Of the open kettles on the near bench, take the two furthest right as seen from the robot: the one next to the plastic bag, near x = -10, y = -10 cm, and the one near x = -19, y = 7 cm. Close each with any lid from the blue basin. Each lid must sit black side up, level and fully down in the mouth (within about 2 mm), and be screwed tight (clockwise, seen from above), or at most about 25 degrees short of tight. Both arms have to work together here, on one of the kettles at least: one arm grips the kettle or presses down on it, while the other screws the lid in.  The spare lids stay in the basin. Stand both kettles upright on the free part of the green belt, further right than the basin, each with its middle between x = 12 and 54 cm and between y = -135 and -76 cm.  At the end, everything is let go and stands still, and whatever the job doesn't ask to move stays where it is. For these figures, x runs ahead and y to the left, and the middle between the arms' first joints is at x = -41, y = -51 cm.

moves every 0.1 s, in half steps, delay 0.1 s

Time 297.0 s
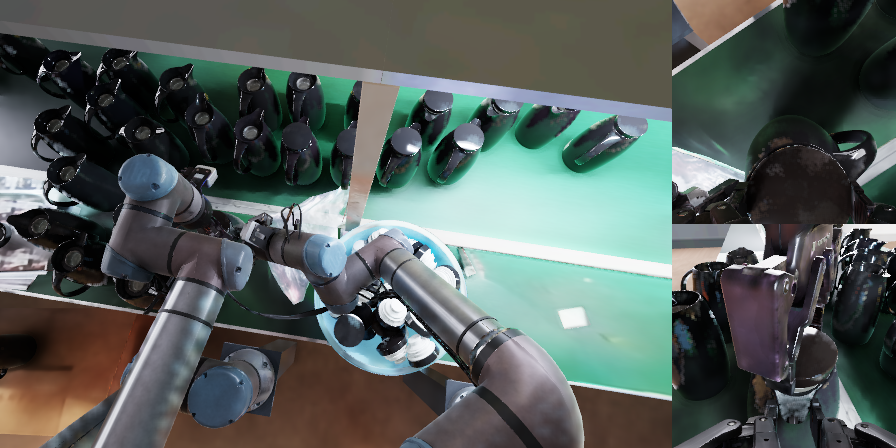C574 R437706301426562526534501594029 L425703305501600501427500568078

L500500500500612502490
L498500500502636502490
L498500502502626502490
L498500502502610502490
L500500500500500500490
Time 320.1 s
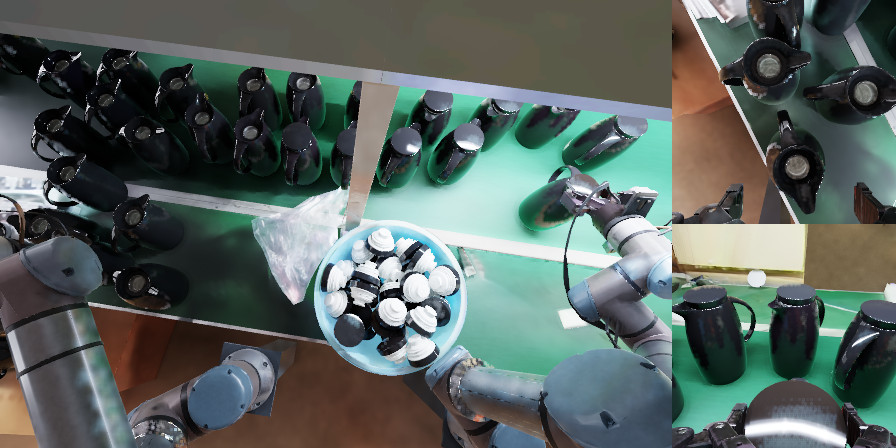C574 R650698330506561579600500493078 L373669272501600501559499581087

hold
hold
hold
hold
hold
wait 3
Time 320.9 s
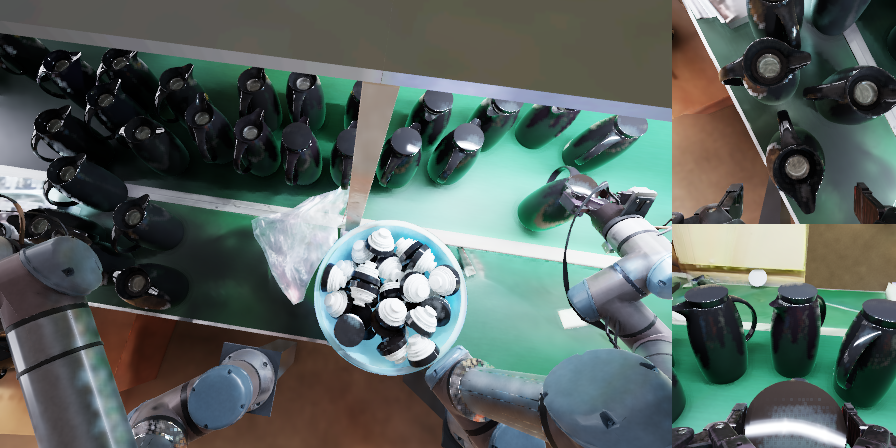C574 R650698330505562579600500493078 L373669272501600501559499581087

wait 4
R500510500
R500518500
R500522500
R500524498
R498520498
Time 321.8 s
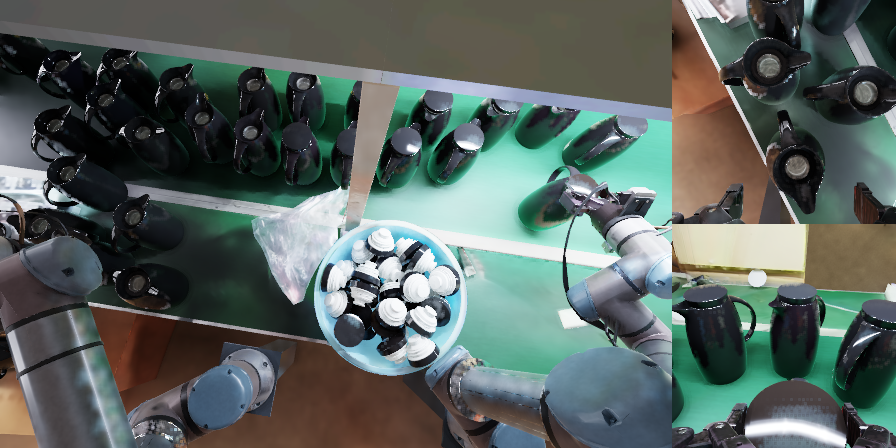C574 R650698331506561579600500493078 L373669272501600501559499581087

R498518498
R500514498
R500512498
R500508498498500502514
R500506498498500502510
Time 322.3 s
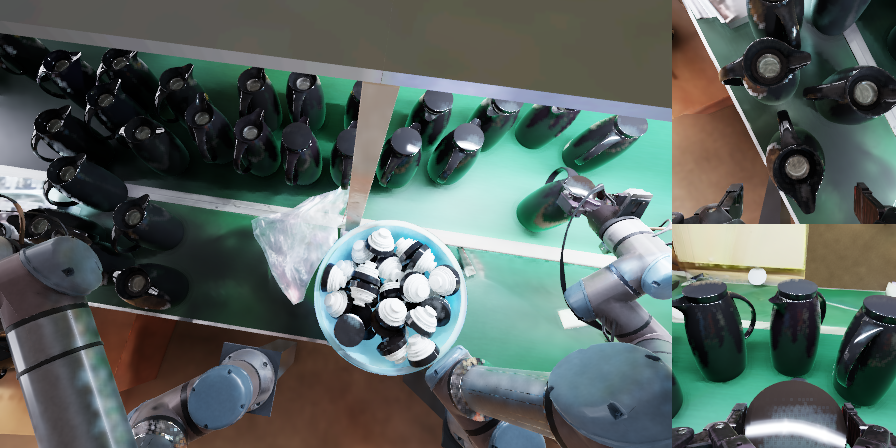C574 R650700331506561579600499493078 L373669272501600501559499581087

R498506498498500502510
R500506498498500502510
R499496492498500502510
R500486486
R499476482
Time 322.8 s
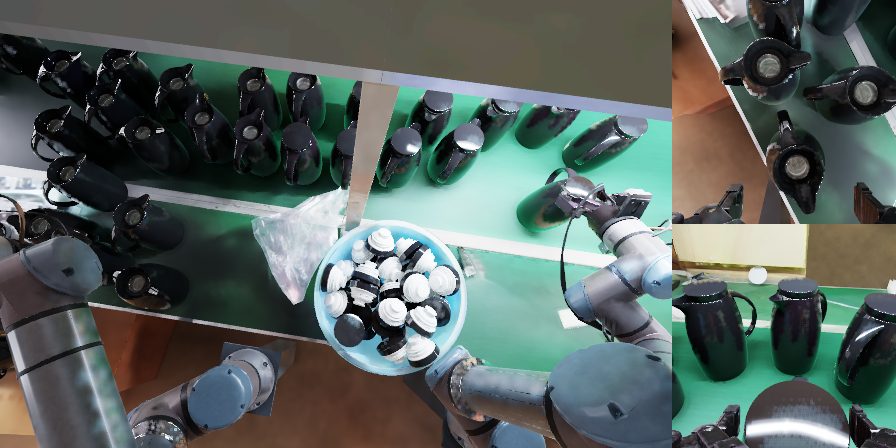C574 R650701330505562579600500493088 L373669272501600501559499581087

R499468478
R496466474
R496466474
R496464472
R498464472
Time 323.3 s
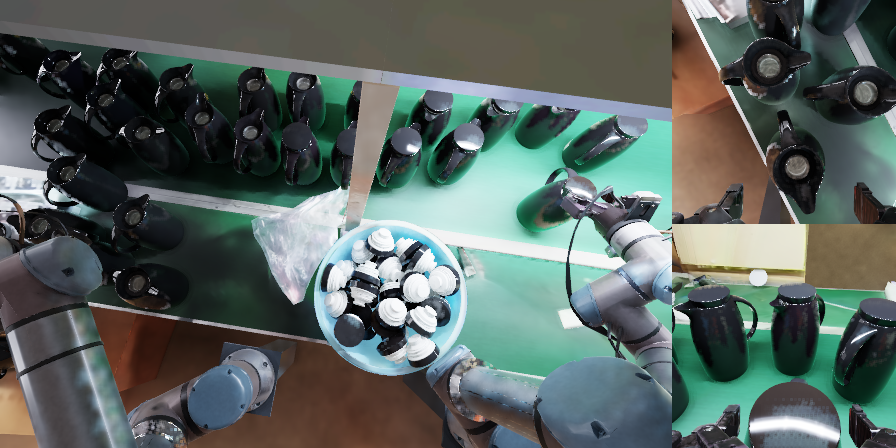C574 R650696327505562578600501493088 L373669272501600501559499581087

R498464472
R498464472
R497474480
R498482486
R499490492
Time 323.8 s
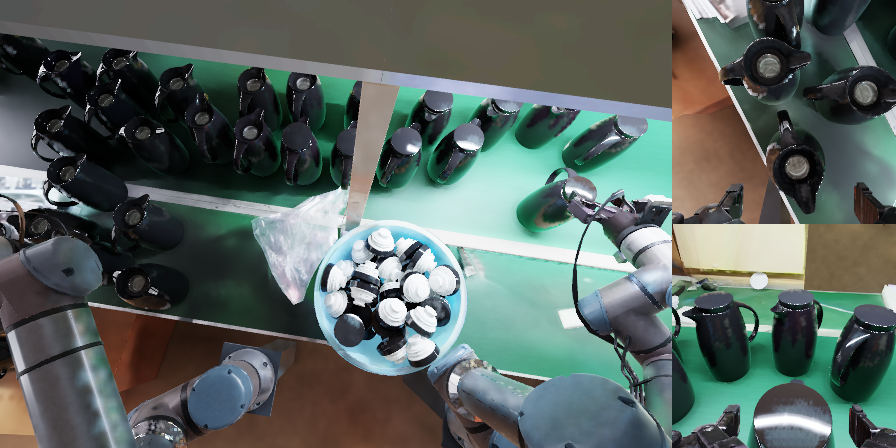C574 R650691323505562578600501493088 L373669272501600501559499581087

R499496496
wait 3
L503502504
L512504514500506498500
L528508528498512498500
L549516547498520498500
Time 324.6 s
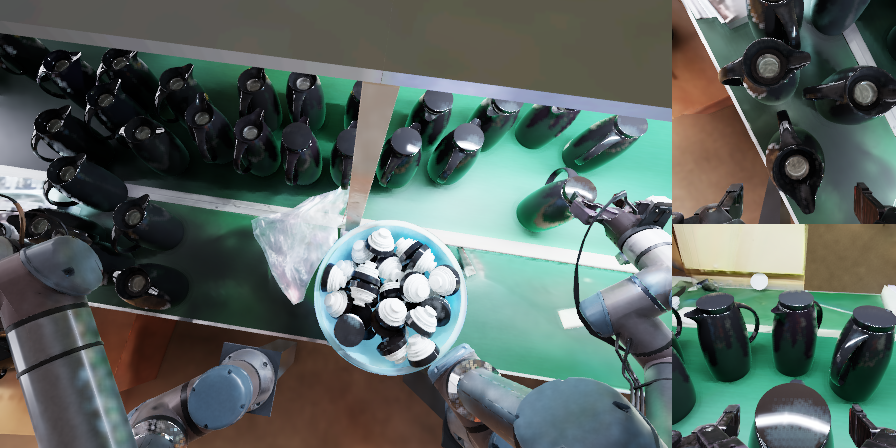C574 R650690323505562578600501493088 L374669273501600501559499580087

L572522564495528497500
L596530579495536497500
L622534590493544495500
L647540596491550495500
L672544597491558495500
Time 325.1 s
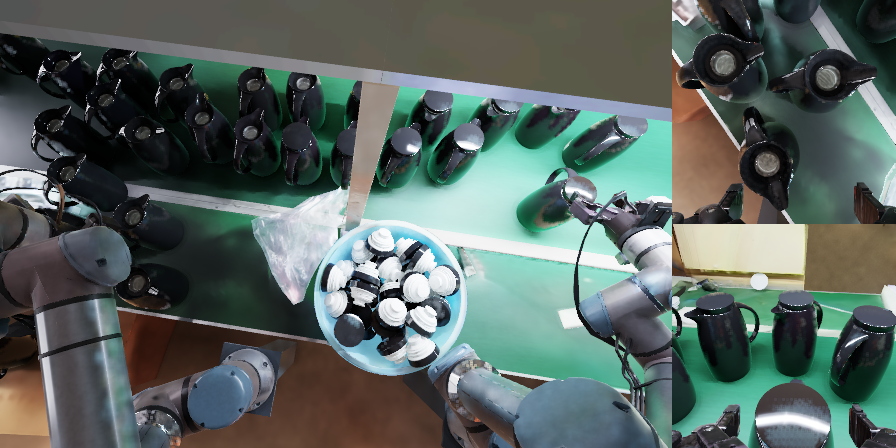C574 R650690323505562578600501493088 L385673283502600498571500570087

L695550591489562495500
L718554582488568498500
L738556567488572498500
L753560546486576500500
L698546528490558499500
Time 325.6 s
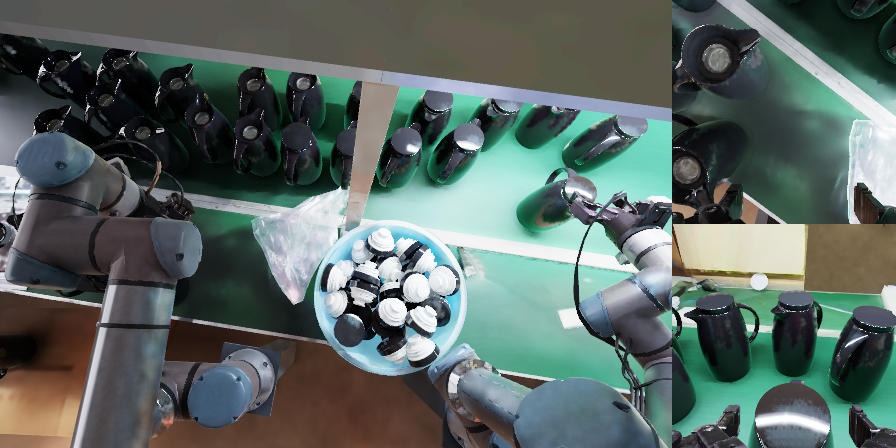C574 R650690323505562579600501493088 L414680296503600492590501544087

L705546509490560501500
L712548488488564502500
L734554466488570504500
L746558442486578504500
L693546448490560503500
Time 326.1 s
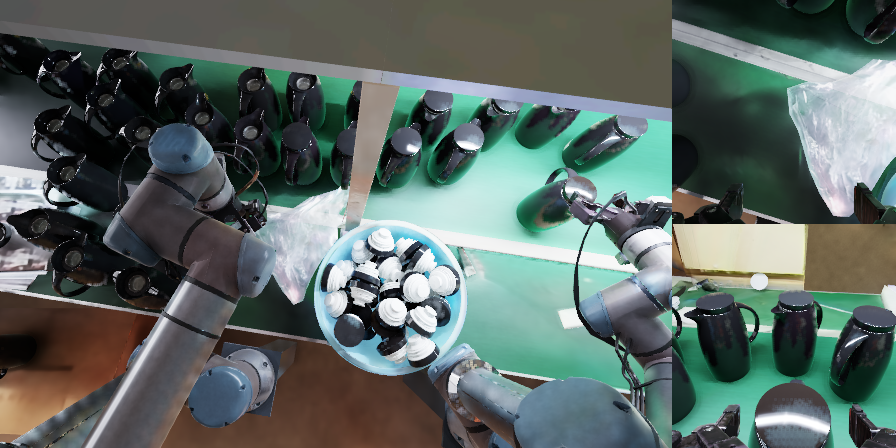C574 R650690323505562578600501493088 L447687298498599486599503510087

L688546429491562505500
L683546411491562505500
L688550388491568507500
L687552368491572507500
L675552354491572509500
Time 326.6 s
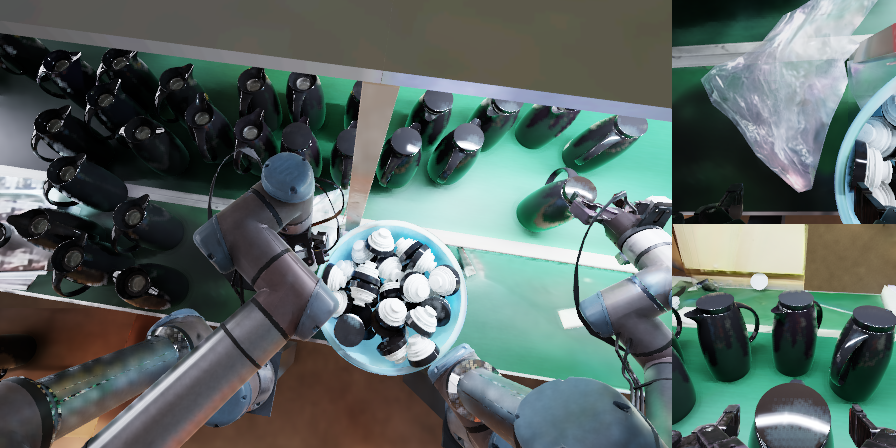C574 R650690323505562578600501493088 L477695287490598483597506476087

L658550346491570509500
L635548343493566509500
L614544348493560509500
L593540357495554509500
L572534370497548508500
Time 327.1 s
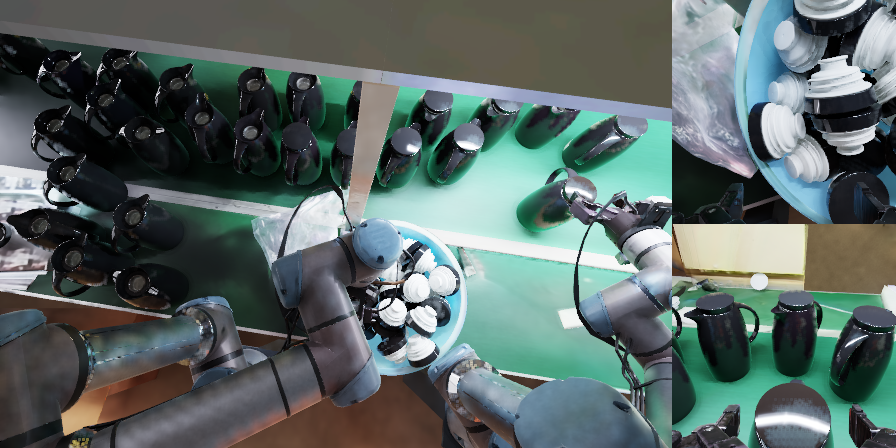C574 R650690323505562578600501493088 L501702265479597484582508443087

L557528389497540508500
L541522409499532506500
L527516434499522504500
L516510457498514502500
L508506475500508502500
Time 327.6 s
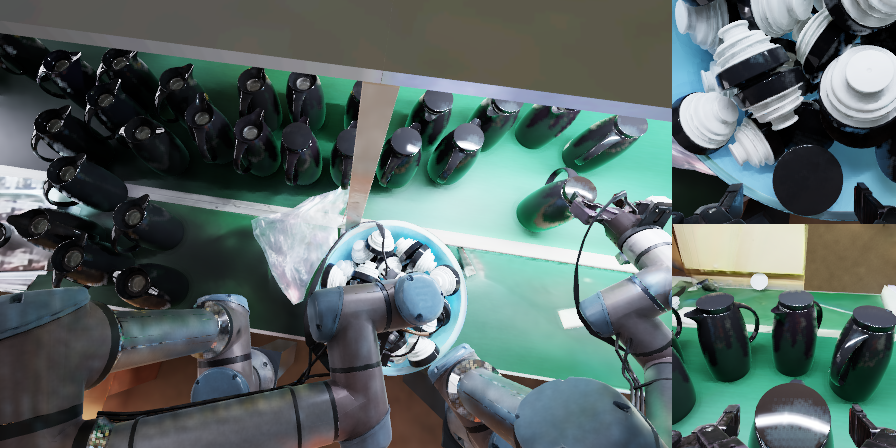C574 R650690323505562578600501493088 L509706249473596488569510428087

L504504487
L501502494
hold
hold
hold
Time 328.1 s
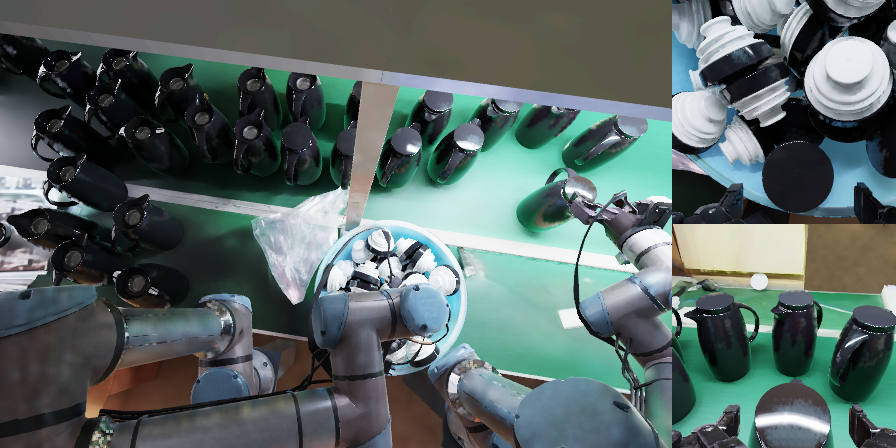C574 R650690323505562578600501493088 L510706247472595488567511427087

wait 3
L498510498
L495518495500498500500
L495526493
L495530491500496502500
L495532491
L493534491500496502500
L493534491500496502500
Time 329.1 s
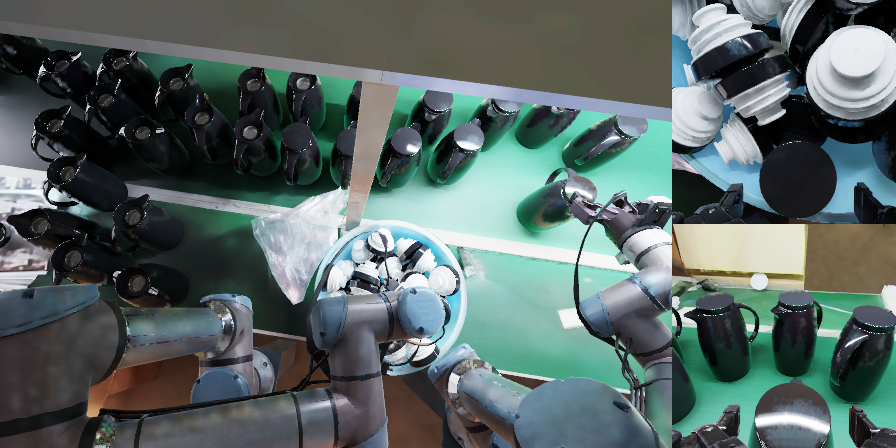C574 R650690323505562578600501493088 L509710246471595488568512427087

L493534491
L493534491
L493536493
L491536493
L491536495
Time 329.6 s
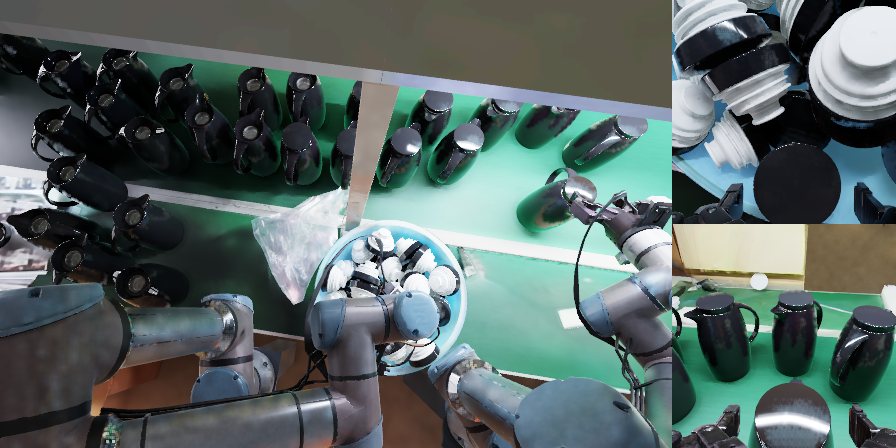C574 R650690323505562578600501493088 L507715244471595488569512428087

L491532495
L493530495
L493524497
L495520497
L498514498
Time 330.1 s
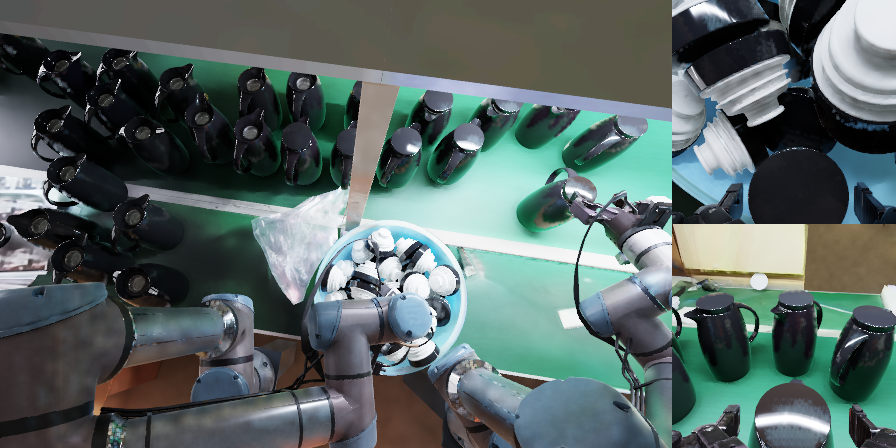C574 R650690323505562578600501493088 L506720244471595488569512428087

L500510498
L500506498502498500472
L502502498502498500472
L502500500500498500472
hold
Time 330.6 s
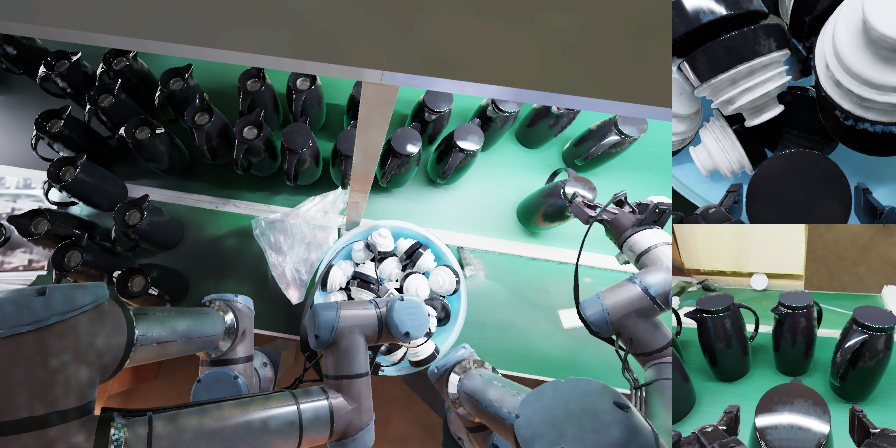C574 R650690323505562578600501493088 L505722244470595488569513429083

L502498500500500500481
L502498500500500500482
L504488501500500500482
L507478503
L509470505
